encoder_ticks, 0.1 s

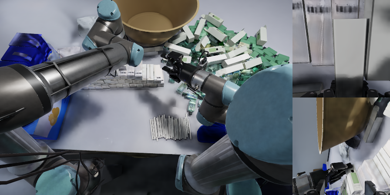R joints 75 -78 145 -218 -32 -113, 493 -59 241, 66 70 -27, -22 -16 -96, 67. L joints 63 -71 102 -134 -83 -28, 639 156 139, 26 1 -96, -3 100 0, 41. Camera 76 1 750, 42 3 -91, 3 -100 -2
2902,1165,3700,-428,1685,764,67,2760,1243,3205,522,1106,1731,41

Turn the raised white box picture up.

2911,1186,3685,-429,1697,729,68,2760,1225,3186,558,1106,1731,1
